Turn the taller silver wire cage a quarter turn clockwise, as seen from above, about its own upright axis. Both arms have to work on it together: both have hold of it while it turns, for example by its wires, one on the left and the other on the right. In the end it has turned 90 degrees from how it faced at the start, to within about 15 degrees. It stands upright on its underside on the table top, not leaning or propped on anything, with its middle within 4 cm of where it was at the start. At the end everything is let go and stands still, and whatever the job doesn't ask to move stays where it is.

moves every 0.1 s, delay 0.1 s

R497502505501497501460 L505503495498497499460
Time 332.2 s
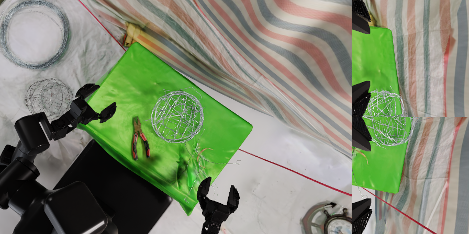C587 R544815202529559576593501464082e473802105 L435813288559556558570502428083e345804206

R495504510502494501460 L509505490495494499460
R491509516504490502460 L518508481492491498460
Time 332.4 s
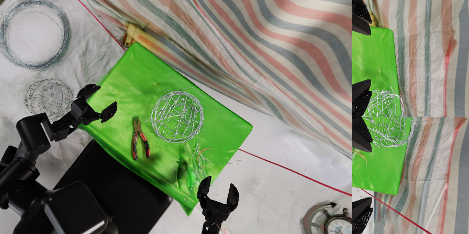C587 R544815205525557578595502468067e474802104 L435815286556559559573500432064e351806204

R488512521505487503460 L524508477490488496460e551511476
R487514521505487504471 L527511472489488496472e530505483
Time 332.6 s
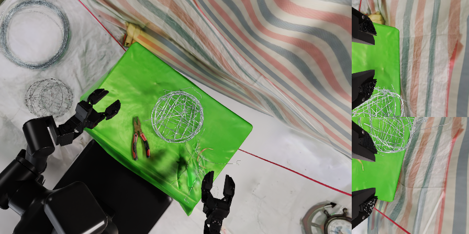C587 R541817209516554582597504478039e475801104 L440817282551561560579494439038e359809200

R487513522505486504482 L526514473489488496482
R488512522505486503491e518495498 L526515472488488496492
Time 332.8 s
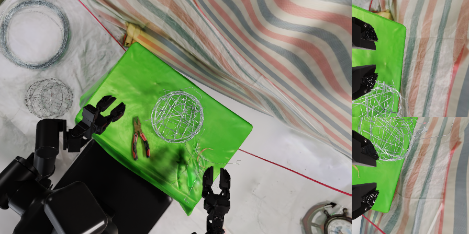C587 R538820214506551586599508488024e477800103 L444819277546564561585488449022e364809197

R488512522505487503500e519496500 L526516470487488497500e502499495
R487513521505487503500 L526517471488489497500
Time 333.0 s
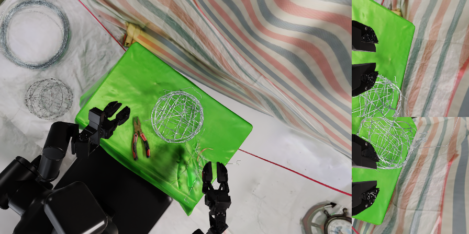C587 R536822219497548588600510499022e481800104 L449822272541569560590482459021e365809195

R487512522505486504500 L526517472489489497500
R487512523505486504500 L525517473488488497500e505501500
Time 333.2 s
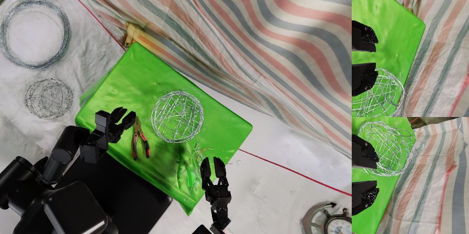C587 R533824223486544589599512510022e485800105 L453825267537573558592477469020e366809194

R488511523506486503500 L525518473488488497500e505502505
R486511523506486503500 L525518475489488497500
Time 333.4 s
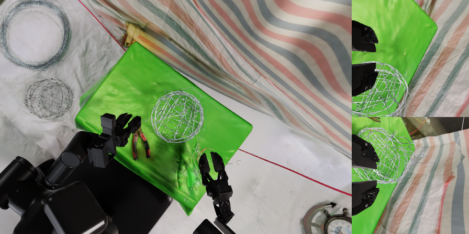C587 R530826228476539589597513521021e488800109 L458829262534577554594472481020e368809194

R487511523505487503500 L525519475489488498500
R486511523505487503500 L525520477489488498500e513504513
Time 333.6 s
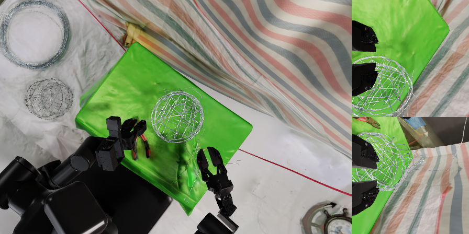C587 R527828233466535587594514531021e492801113 L463833257529581551595470493020e370810195

R487510521505487503500 L524518481491489497500e512504516
R493507513503492502500 L515512488495494498500
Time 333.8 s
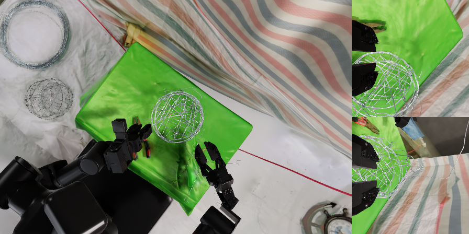C587 R524829237457531585590515541021e495802117 L468837253527584547594467504020e373810197

R495505511502494501500 L511511492495495499500
R492505511502493501500 L511513495494493499500e510502509
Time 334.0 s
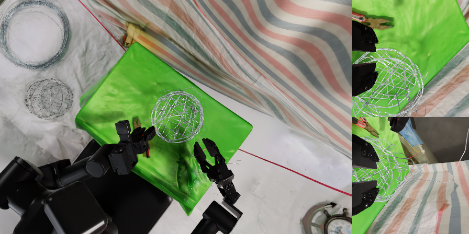C587 R523830239453529583588514545021e497802121 L469840252526585546594467508020e374810198

R492504512503493502500 L511513495495493499500e510501508
R494504510502494502500 L509510496496495499500
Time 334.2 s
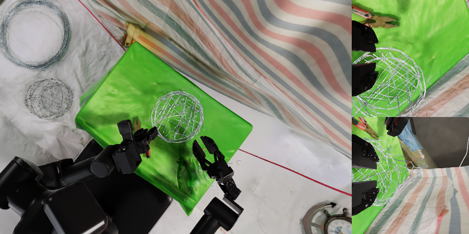C587 R521831241448527581586514550021e498802124 L472842250524587543593467515020e376811199

R497503506501497501500 L506507496497497500500
R497502505501498500500 L504506499498498500500
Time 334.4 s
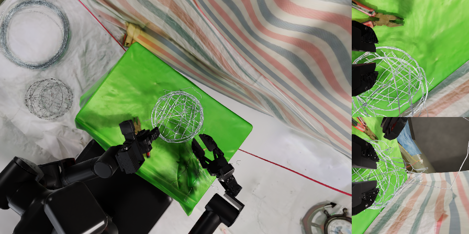C587 R521831243446526580584515552021e499802126 L473844250524588542593467518020e377811200

R496502505501497501500 L503506500498497500500
R496501505501497501500 L503505501498497500500
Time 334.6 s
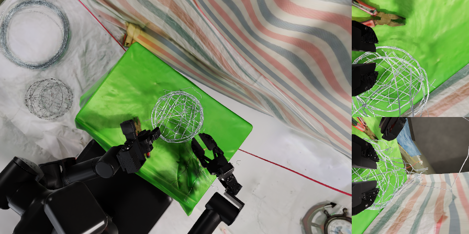C587 R520832243444525579583515554021e500802128 L473845250523588541592467520020e378811201

R497501504501498500500 L503505500498498500500
R497501504501498500500 L503505500498498500500
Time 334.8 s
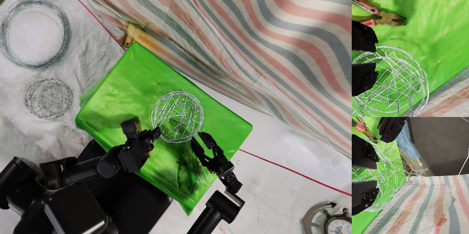C587 R519832244443524579582514555021e500802129 L474847250523589541592467522020e379811202

R497502504501497501500 L503505500498498500500
R497502503 L502504501498498500500
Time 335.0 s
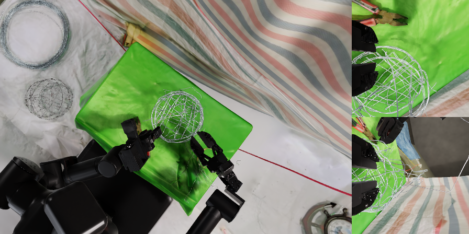C587 R519832245441523578581514557021e500802130 L474848250522589540591467523020e379811202

R498501502 L501502500
hold
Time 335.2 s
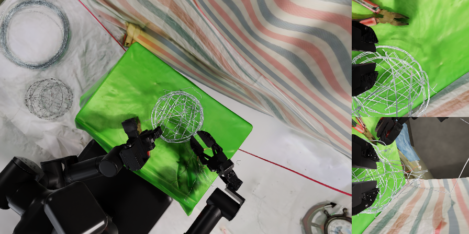C587 R518832245441523577581515557021e501802131 L475848250522589539591467525020e379811203

hold
hold
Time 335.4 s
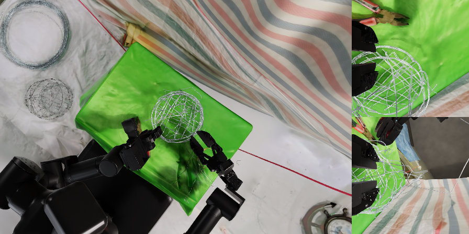C587 R518833245441523577581515557021e500802131 L475848250522589539591467525020e380811203

R493501508 L503508503
R487501515 L505516506
R484502519 L505520508e499501518
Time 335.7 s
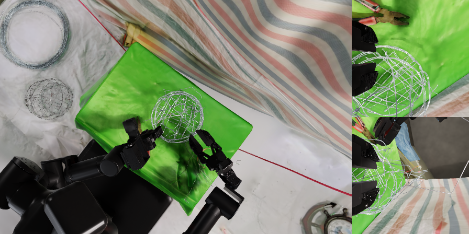C587 R516833248441523577581515557021e500803133 L476851251522589539591467525020e380811204

R486503517 L504518509e498501522
R491502511 L503511508
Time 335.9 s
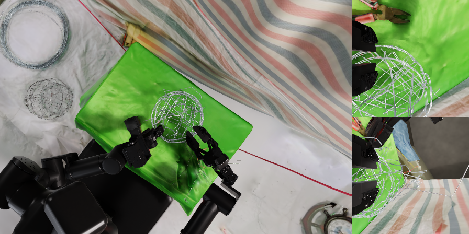C587 R513833252441523577581514557021e499804135 L476856253521590539591467525020e380811207

R494502507 L503507504
R495503507 L502508503
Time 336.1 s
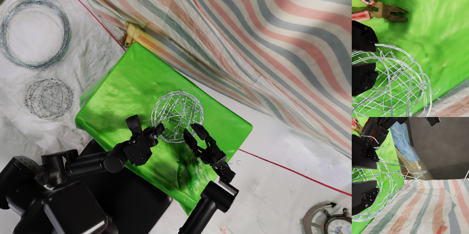C587 R512834253441523577581514557021e498804136 L477857254522590539591467525020e380811209

R496502505500500500479 L501505502500500500479e498500514
R499501502500500500479 L500501502500500499479e497500514
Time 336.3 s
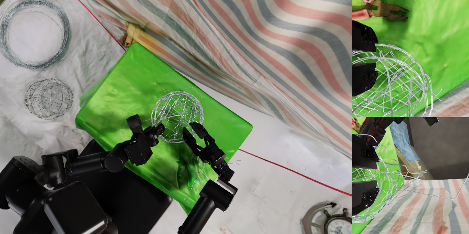C587 R510834254441523577581514558014e498804136 L477858254522590538591467526013e380811211

R501500501500500500486 L500499502501500500487
L501498501500500499495
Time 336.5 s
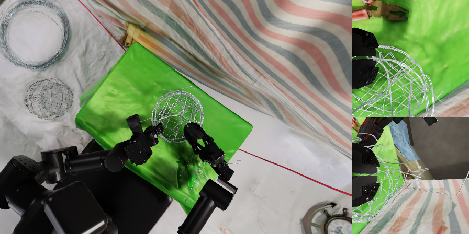C587 R511834255441523577581514557003e498804137 L477859254522590539591467525004e379811212

L501499502
L501499502
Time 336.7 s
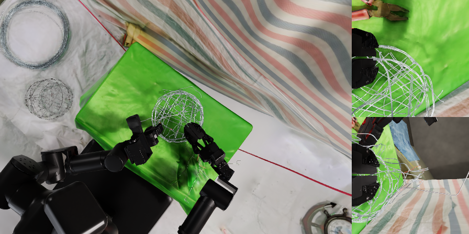C587 R511834255441523577581514557002e498804137 L477858254522590538591467525004e379811212

L501499502
R499496499 L501494501
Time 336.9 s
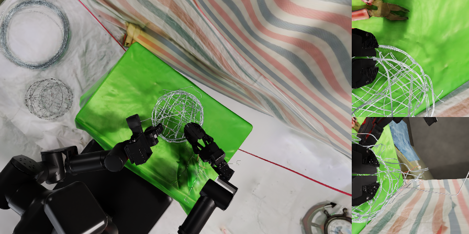C587 R511834255441523577581514557002e498804137 L477858254522590538591467525004e379811212

R499491499 L501489501
R500487499 L501485502
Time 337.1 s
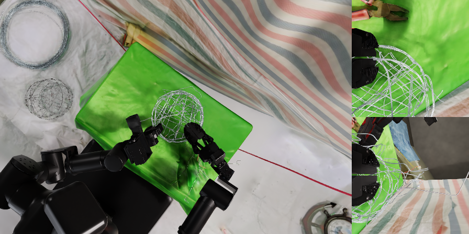C587 R511832255441523577581514557002e498804136 L477857254522590538591467525004e379811213

R500485499 L501484502e501499515
R500491500 L501489502e501499514
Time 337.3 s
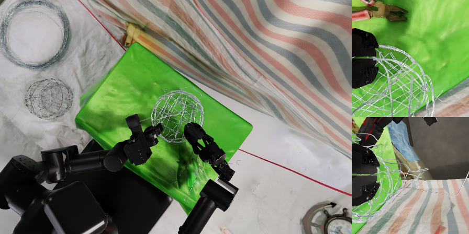C587 R510829255441523577580514558002e499804136 L477854254522590538591467525006e379811215

L502495502501500500494
L501499499500500500493
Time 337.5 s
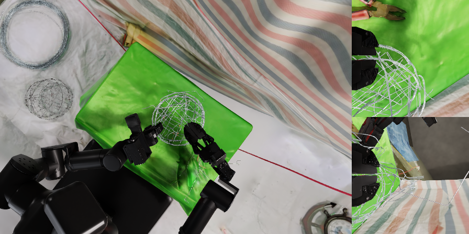C587 R511828255441523577580514558003e499804136 L477853254522590539591467525007e379811216

L501499499500500500493
L501499499500500500493
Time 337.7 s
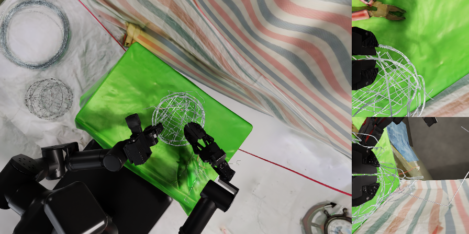C587 R511828255441523577581514558002e499804136 L477853254522590539591467525006e379811216

hold
hold
hold
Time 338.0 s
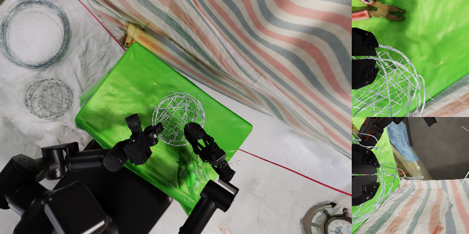C587 R511828255441523577581514558001e499804136 L477853254521590539591467525005e380811216

hold
R498501498502503500500 L499499504502503499496
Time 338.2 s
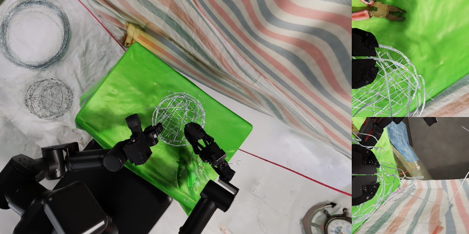C587 R511828255441523577581514557001e498804135 L477853254521590539591467525004e379811217

R496500496504507500500 L498499508504507499496
R492500494506511500500 L496499515506512499496
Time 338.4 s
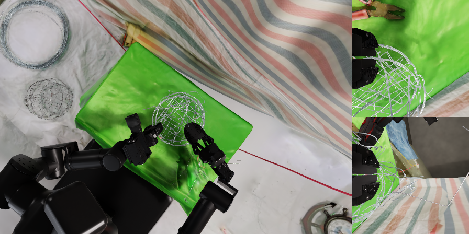C587 R510829254445521581584513554001e495805133 L476853256524589540592466520004e377811219

R491499493507514499500 L496498519507515499496
R488499492507515499500 L496498520507516498497
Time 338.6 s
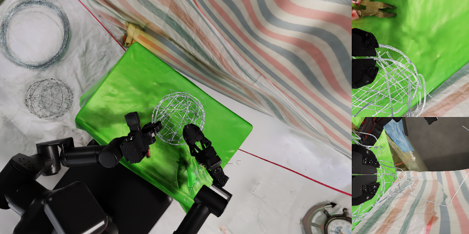C587 R509829253454517587589509545001e488807128 L476853259529586541593465508004e372810223

R488498493506516498500e467501469 L497498520506516498497
R487499494504517499500e470497469 L499498520504517498497
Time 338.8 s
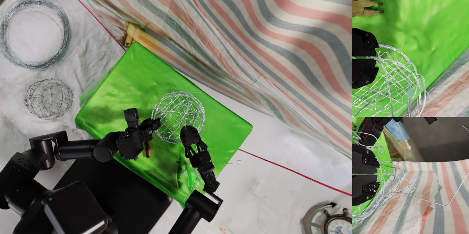C587 R508829252466514593594506533001e481807122 L475853263535584541593463495004e367808229

R485499494503516499500 L500498521503518499497
R484498496502517500500 L500498522502518499497
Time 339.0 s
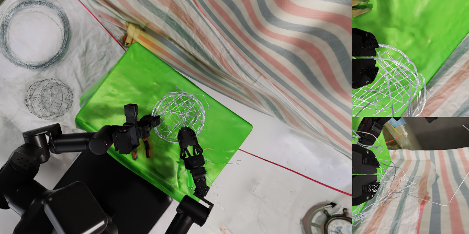C587 R506829251479513597598505520001e473807117 L476853266541583537591463482004e363805236

R484498497501518500500e470493477 L502498522501519499497
R483498498500518501500e476491478 L504498521501519500497
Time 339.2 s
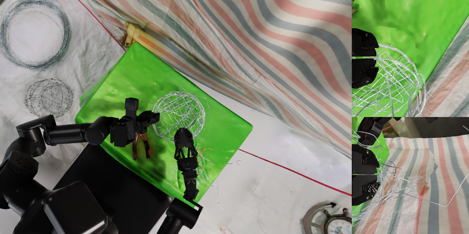C587 R504829251494512599600504505001e467806113 L476853270547583531587462469004e361802243

R482498498500518501500 L504498521501519500497
R482497500501518501500 L506497521501519500497
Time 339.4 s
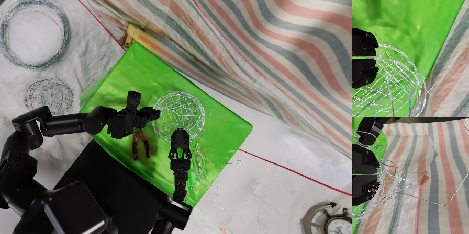C587 R502829250509513599600504491001e460804110 L477853273551583524582462456004e360798250

R482498501501518501500e475494495 L507497521500519500497
R483498502501518501500e484496497 L509497520500519499497
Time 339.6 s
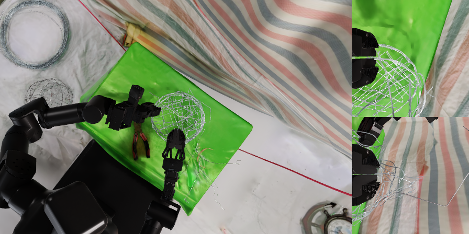C587 R500829250523512596597504476001e454803110 L479853276554583516574462445004e362794256

R482498503501517501500 L509498519500519500497
R483498505501518501500 L510498518501519500497
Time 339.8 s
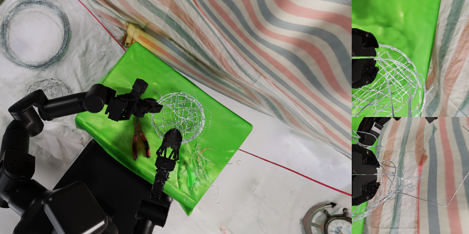C587 R497829250537512592593504463001e449803111 L481853279556583507565462434004e365789262

R484498506501518501500e481501515 L512497518501519500497
R484499506501518501500e500506515 L513497516501519500497
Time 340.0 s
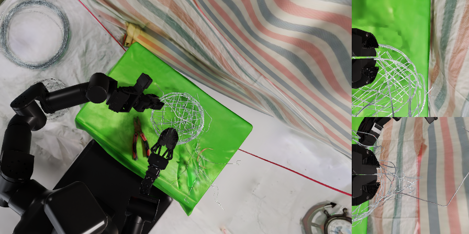C587 R495829251550512586586505449001e445803114 L483853282557582499554462425004e370785266

R485498508501518500500 L514497516501519500497
R486500509501515501500 L513499514501516500497
